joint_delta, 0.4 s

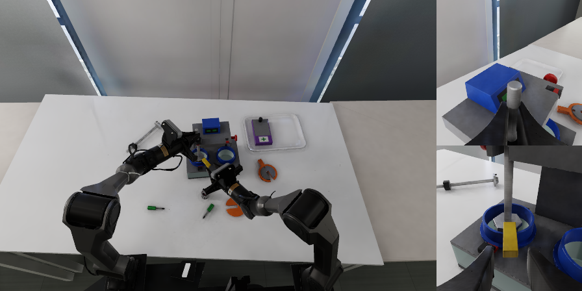R joints 50 113 -43 10 -48 -4, 351 39 99, 74 60 -31, 63 -77 1, 29. L joints -9 98 -49 59 -48 -46, 416 97 222, 66 -72 -20, -74 -68 0, 10. Camera -107 9 960, 55 1 -84, 4 -100 1

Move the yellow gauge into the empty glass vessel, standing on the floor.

R500500500500500500501 L504463471558528422496
